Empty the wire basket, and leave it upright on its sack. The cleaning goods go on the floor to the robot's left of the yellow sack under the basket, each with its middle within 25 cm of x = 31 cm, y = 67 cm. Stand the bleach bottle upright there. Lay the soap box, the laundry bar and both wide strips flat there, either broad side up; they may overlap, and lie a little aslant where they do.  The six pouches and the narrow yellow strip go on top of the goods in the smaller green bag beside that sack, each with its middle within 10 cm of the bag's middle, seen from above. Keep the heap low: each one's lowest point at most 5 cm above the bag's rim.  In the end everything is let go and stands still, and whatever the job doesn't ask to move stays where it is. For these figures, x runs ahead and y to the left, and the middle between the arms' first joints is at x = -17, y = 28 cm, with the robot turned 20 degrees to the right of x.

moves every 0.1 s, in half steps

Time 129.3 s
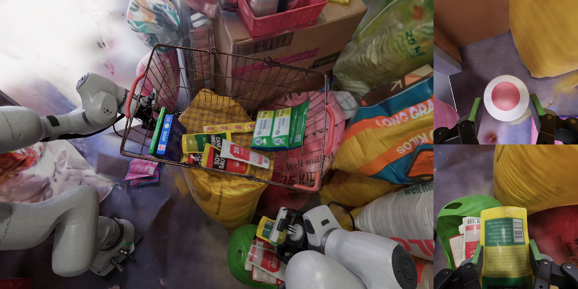C565 R545690268462590523538492592062e520620144 L445726383558581505508501400067e359621285

R517602496500478490490
R513588494499482491490
R512590489499482491490 L487478499
R510592486500482493490 L473458496
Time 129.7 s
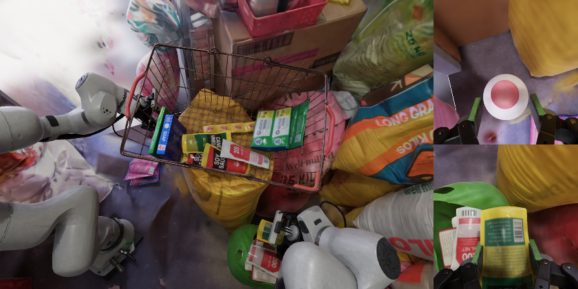C565 R547703267463591519530493595062e522618148 L444725382558581505508500400067e359621284

R510600483500482493490 L460438498
R507580486500486493490 L467446501
R505572482500490493490 L462432501
R503566479501490494490 L463420499
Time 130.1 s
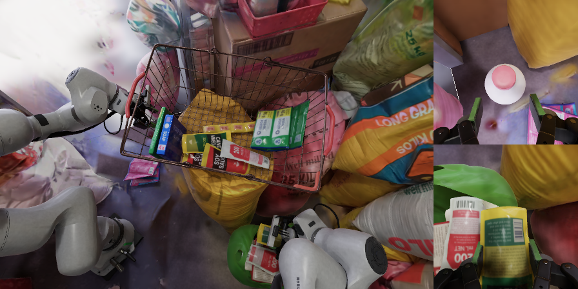C565 R548714266463591516526494596062e524617152 L437720382556583505507501400067e359620278

R501558477503492493490 L466416496500498493500
R500550478504492495490 L464402493499496491500
R498544479504494495490 L463394489499494491500
R498538479502494496490 L463388484500494493500
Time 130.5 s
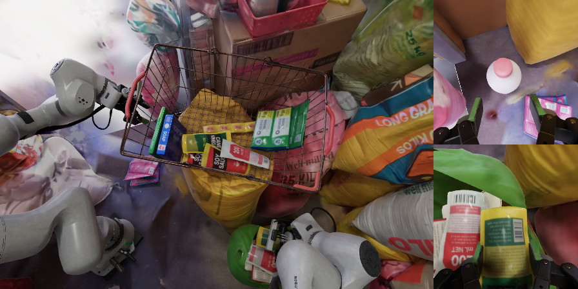C565 R549719264463591516525493597062e524616153 L431710381556583504507500400067e356621271

R498530482502494496490 L475410488500494493500
R498522487502494496490 L485408481498492494500
R499516488501494494490 L492406474497490495500
R499514491503494493490 L496396466494488499500
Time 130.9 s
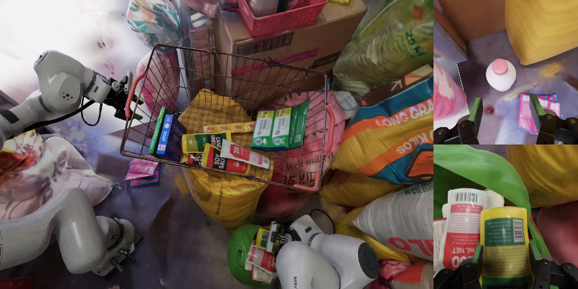C565 R549721264463591516525494597062e524616153 L429699379556582504510498401067e354623264

R499514491503494493490 L495412475497490499500
R499514491501494494514 L495410472497488499480
R496510491502496496514 L495408467497486499480
R496508491501498497514 L497398461494484499481
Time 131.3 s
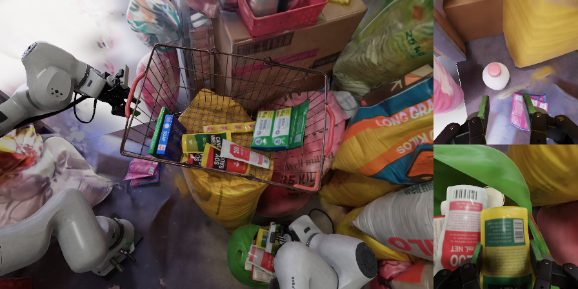C565 R549722263464592515523493597070e524616153 L429688374555583504515496401048e354623258

R494506492502498499512 L496414469497486499500
R494502495 L495412467497486499500
R495498496 L495410465497484499500
R495498496 L496400459496482501500
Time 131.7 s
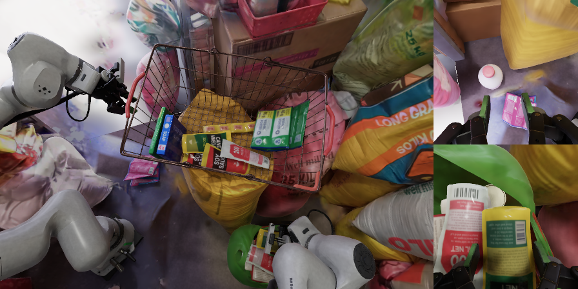C565 R549723263465592515522492597076e524616152 L430678370554584505520493402046e354625253

R495498496 L496416469497484499500
R496498498 L495412467498484501500
L494410466496482501500
L495400460496480501500
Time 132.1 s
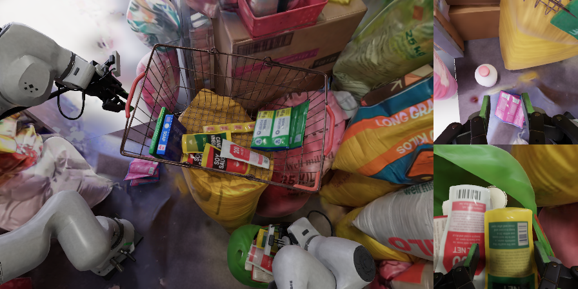C565 R548723262465592516522492597076e524617151 L430667365551586506527491404046e354625249

L493416468497482499500
L493412468497480499500
L491410465497478499500
L492400460496476501500
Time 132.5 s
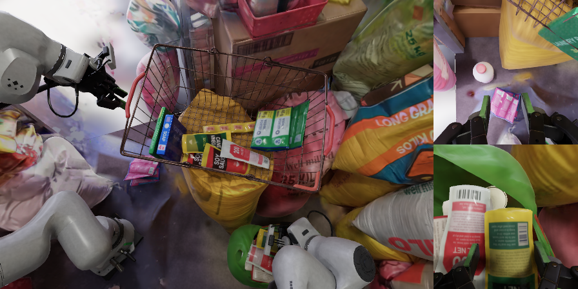C565 R548723262465592516522492597076e524617151 L430657361549587509535490407046e356626246

L492416467497482499500
R504486499 L494412466499480498500
R506472498 L492408464497478499500
R509456496 L492398460497474499500
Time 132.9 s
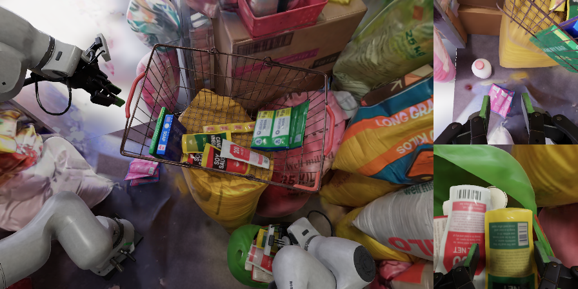C565 R548722262464592516522491597076e524617150 L430647356545588511543489410046e358625243

R509458496 L492414467499478498500
R512450497 L494412466499478498500
R514448495 L494410463497474499500
R515444494 L496400459497472499500
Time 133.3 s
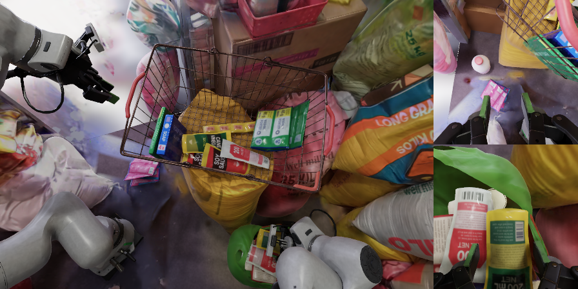C565 R549717262464592516520491597076e524618148 L430636351542590514552489415046e360625241

R515454494 L496416469500476500500
R513466494497506499500 L501414470498474501500
R512480492497506499500 L506412469498472501500
R510486493496504501500 L511404466497468502500
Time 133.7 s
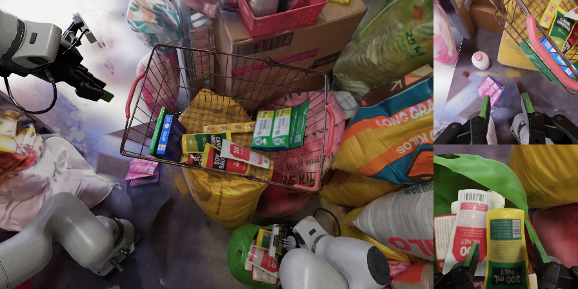C565 R549713262464592517521490597076e524619147 L431625345538590518561490422046e363624239

R510490493494504499500 L507420478497474502500
R510490493494504499500 L521422481498474504500
R509490496 L531424481496470505500
R506492498 L540422477496468505500
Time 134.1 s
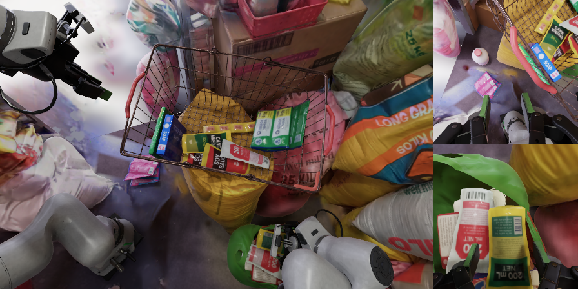C565 R550712261464592516522492597076e523619147 L435616339533592521570491429046e367622239

R503496501 L533432485498474504500
L534440489498478501500
L529450493498480501500
L528456491497480499500
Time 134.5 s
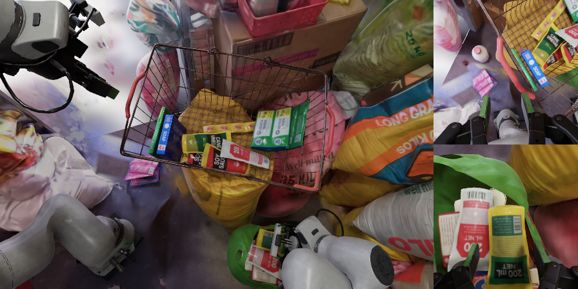C565 R550711261465592516523492597076e522619147 L441611336528593523577493436046e372620240

R501504502 L526460492497482499500
R501504502 L522462493499484498500
R501504502 L517464496499486498500
R501504502 L514466495501488497500
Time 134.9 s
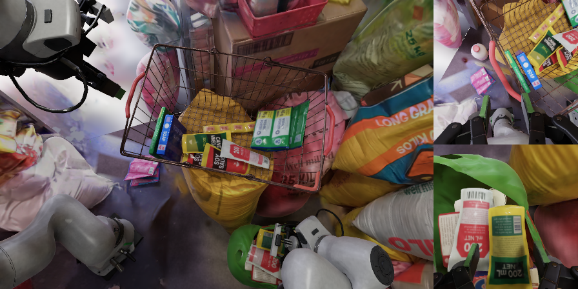C565 R550711261465592516523492597076e522619147 L445609334526594524580493440046e375618242

R501504502 L512468497501488497500
R501504502 L512468497501488497500
R501504502 L512468497501488497500
R501504502 L506470498501490497500
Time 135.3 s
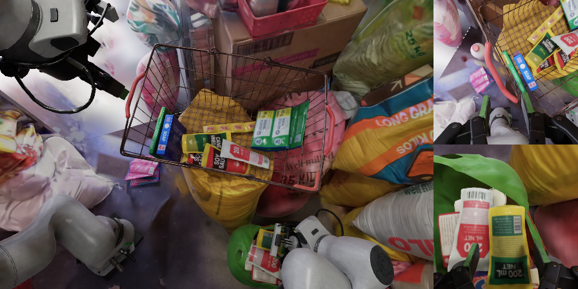C565 R550711261465592515523493597076e522619147 L447608333524594524582494443046e377618242

L503472501501492497500
L498474504499492496500
L498476504499494496500
L498476504501494494500
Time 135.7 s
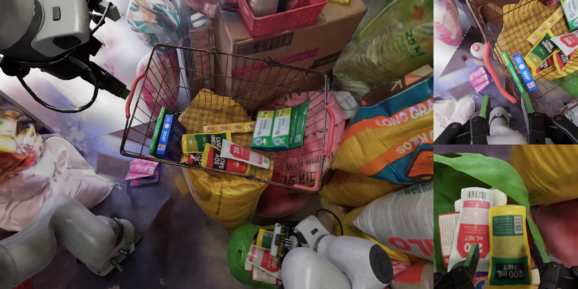C565 R550712261464592515523493597076e522618147 L447607333524594524582494443046e377617243

L497476502501494494500
L497480502499496496500
L497486502
L498492504
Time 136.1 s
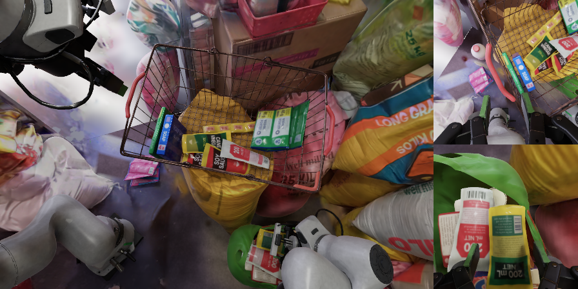C565 R550712261464592515523493597076e522618147 L447604333525594525583493445046e378617243

hold
hold
L503502498
L502502496
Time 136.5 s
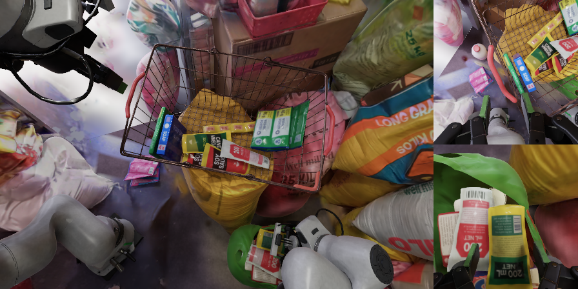C565 R551712262465592515523493597076e522618147 L447604334525594525584493446046e378617244

L503502493
L503502493
L501502494
L499502496
L499502496
hold
L526500485499492503500
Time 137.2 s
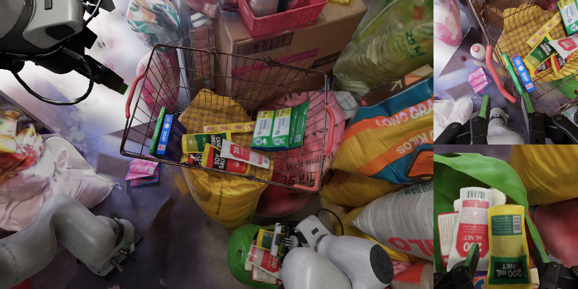C565 R551712262465592515523493597076e522618147 L447604334525594524583492445046e379617244

L552496474499484506500
L578494466498476508500
L566494477498480508500
L566508484496476512500
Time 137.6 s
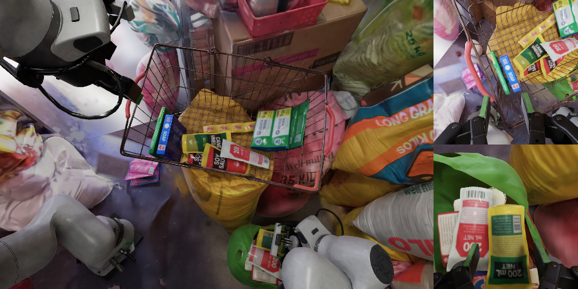C565 R551712262465592515522493597076e522618147 L457604327521595525588492453046e381616244

L562522494495472513500
L563530493494468516500
L558548497494468519500
L548562499494468519500
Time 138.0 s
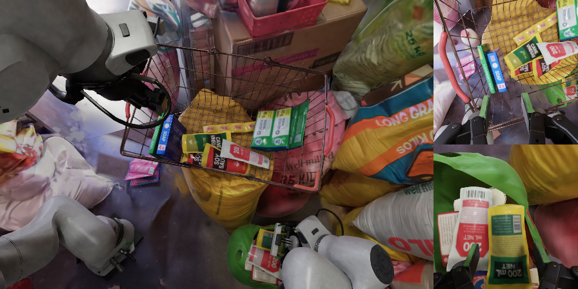C565 R551712262465592515522493597076e523618147 L467610322513597521594495465046e387614246

L537570504495468521500
L523582513496470519500
L511590517498474518500
L502588521501480516500
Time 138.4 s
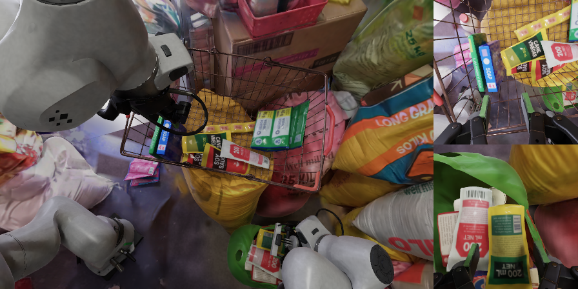C565 R551712262465592515522493597076e523618147 L473621320504599516597500477046e390614248

L499576523503484512500
L496564527508488509500
L492554527509490506500
L489546527511492505500
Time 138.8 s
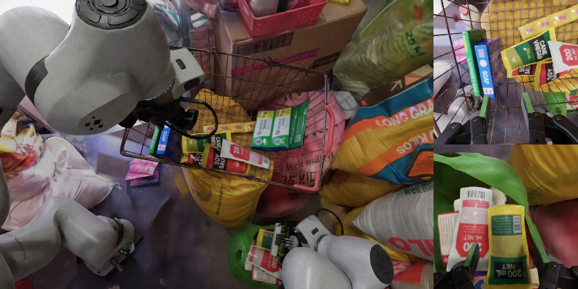C565 R551712262465592515522493597076e523618147 L474630321500599513598502481046e391614247

L485540525512494504500
L485534520512496504500
L482530517512496504500
L482528517512496504500
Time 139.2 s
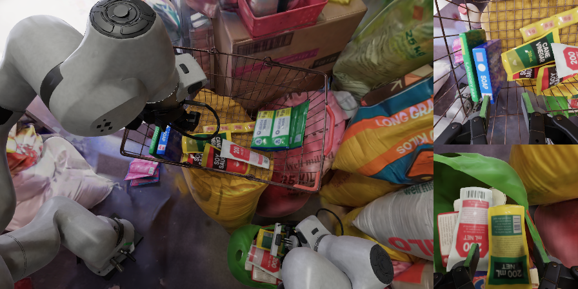C565 R551712262465592515522493597076e523618147 L475634322499599513598503482046e390614247

L482528517512496504500
L482526517512496504500
L484520516513496501500
L484516516513496501500
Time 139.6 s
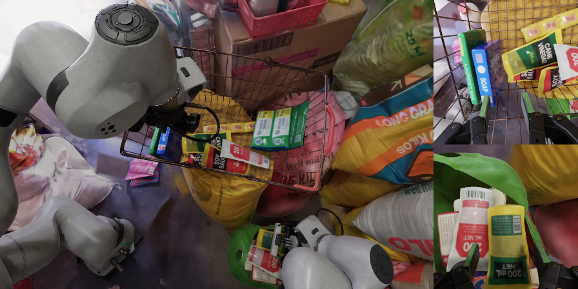C565 R551712262465592515522493597076e523618147 L474636323499599513598503482046e390614246

L483512514513496501500
L485510513511496502500
L485508513511496502500
L486508515511496502500
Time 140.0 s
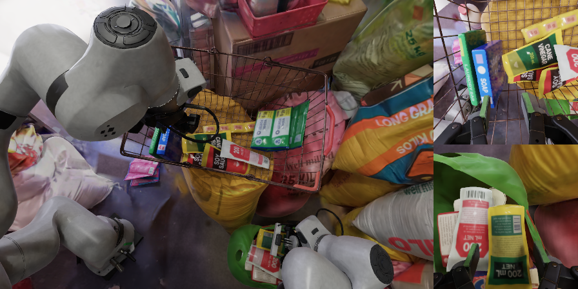C565 R551712262465592515522493597076e523618147 L474636323500599514598503483046e389615245

L485508513509498503500
L487506509509498503500
L492502506507500503500
L495500503
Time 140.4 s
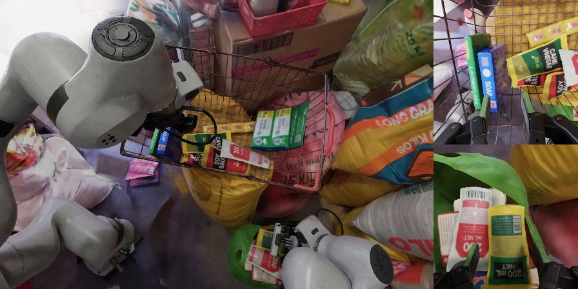C565 R551712262465592515522493597076e523618147 L472637324498598518599505485046e389616242

hold
L501498504
L502498503
L502498503
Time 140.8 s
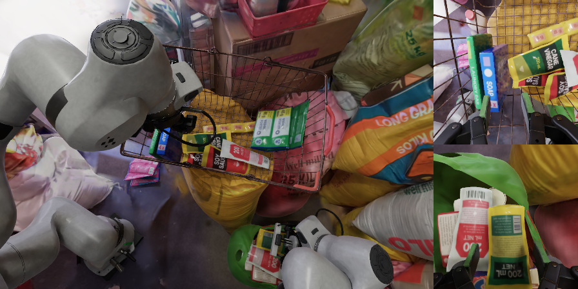C565 R551712262465592515522493597076e523618147 L472637324498598519599505485046e389616242

L502498503
L504498502
L504498502
L504498502
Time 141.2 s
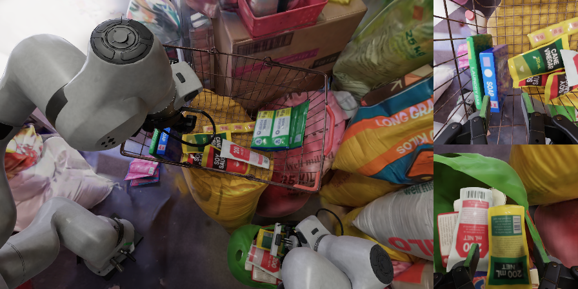C565 R550712262464592515522493597076e523618147 L472637324498598519599505484046e389616242

L504498502
L499514506501500504516
L492528510503498508516
L494528509503498508515
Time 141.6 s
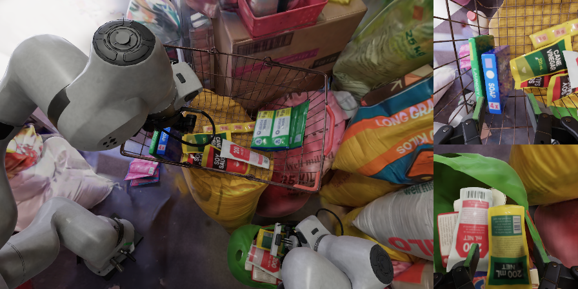C565 R550712262464592515522493597076e523618147 L471638325496598520599507484061e389616242

L494534509504500509500
L493536507504500509500
L492534506506500508500
L495526503505498507500
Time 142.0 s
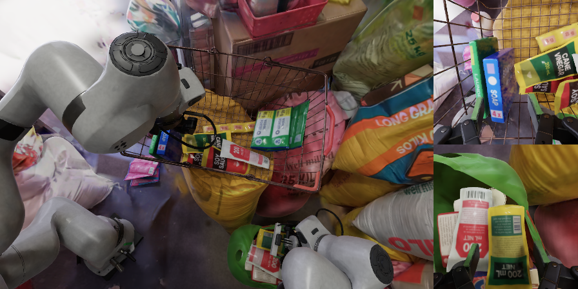C565 R550712262464592515522493597076e523618147 L470643327492597521598511484062e389616241

L494524502505498507500
L493520500505498507500
L491522501506498505500
L491522501506498505500
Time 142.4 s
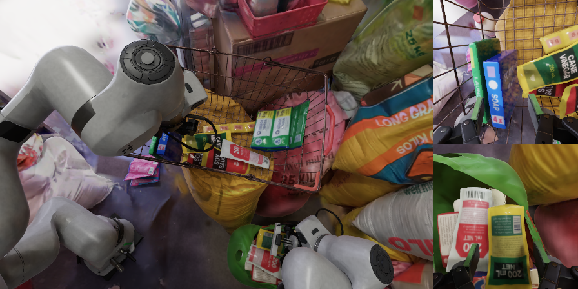C565 R550712262464592515522493597076e523618147 L470645328489597523598514484062e389616241

L490524500505498504500
L489518498505498504500
L491512497
L491506494
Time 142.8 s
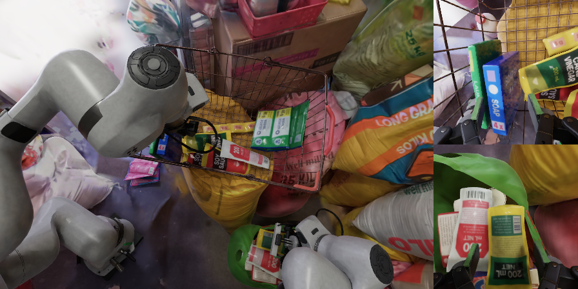C565 R550712262464592515522493597076e523618147 L469648329488597523597516484062e389616241

L493504493
L493504493
L493504493
L493502493
L494502495
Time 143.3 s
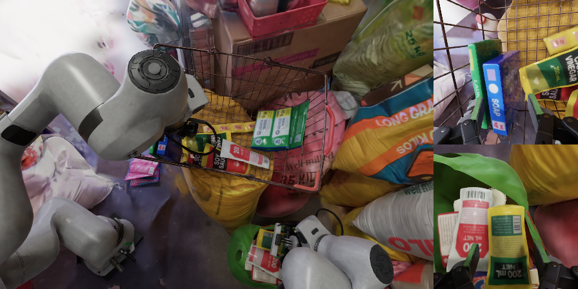C565 R550712262464592515522493597076e523618147 L469648328487596524597517484062e389616240

L495500496
hold
hold
hold
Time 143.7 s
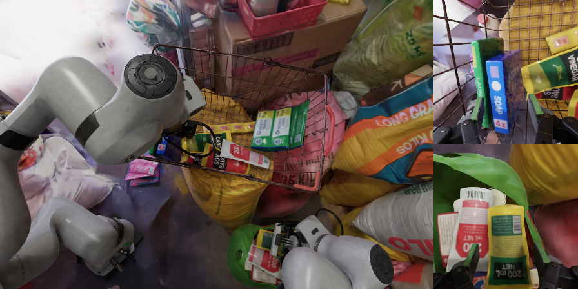C565 R550712262464592515522493597076e523618147 L468648328487596525597517485062e388617239

hold
hold
hold
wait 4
R500470500503504501514 L506502501499498498500
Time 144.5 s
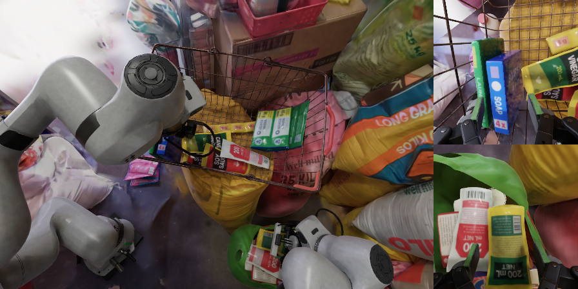C565 R550712262464592515522493597076e523618147 L468648328487596525598517486062e388617239

R500440500503508501514 L507506503
R501410497504512499514 L507508503499496498500
R498412494503512501500 L507508503
R495404489503512501500 L507512503
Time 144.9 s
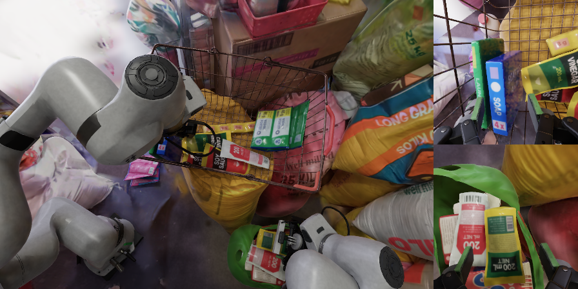C565 R551703263465592519526490596090e522620145 L468648328487596526598516487062e388617238

R493400486501512502500 L505516504
R492394484499512503500 L505520504
R494412485498510501500 L504518502
R494412485498510501500 L504518502
